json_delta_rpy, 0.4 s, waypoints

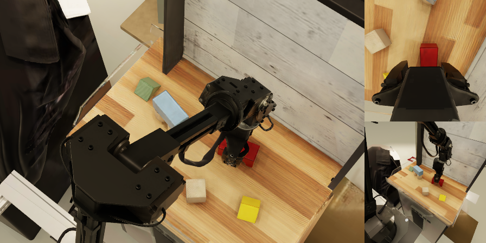R 318 -18 52, -2 0 -100, 97 26 -2, 55. Camera 11 -147 849, 32 25 -91, 62 -79 0

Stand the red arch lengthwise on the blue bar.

{"arm": {"position": {"x": 3.5, "y": -1.2, "z": -31.0}, "rotation": {"roll": 0.0, "pitch": -0.2, "yaw": 0.0}, "grip": 0.99}}
